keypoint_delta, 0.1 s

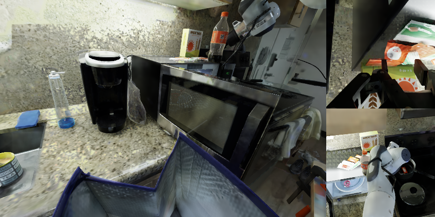R 287 44 909, -65 65 40, -57 -7 -82, 44. Camera 365, 3 43 90, 100 -7 0

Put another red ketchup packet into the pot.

R501510499498498500502499508
